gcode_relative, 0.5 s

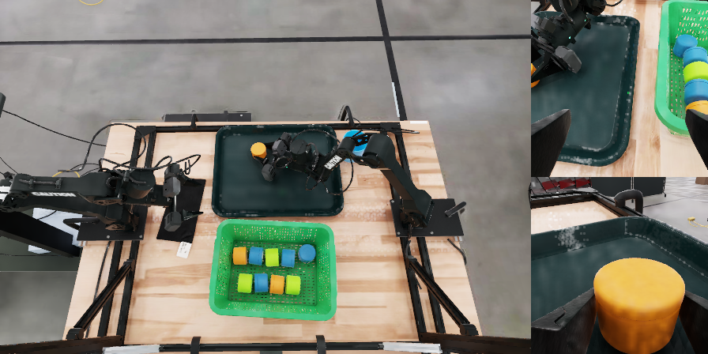R 259 29 32, 45 85 -27, 88 -47 -1, 51. L 18 201 197, 10 -83 -54, -99 -12 0, 80. Camera -301 4 1036, 42 1 -91, -1 -100 -1

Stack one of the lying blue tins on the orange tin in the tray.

T1 G91 G1 X0.6 Y-0.1 Z-0.5 A0.8 B-0.1 C0.3 S62.4
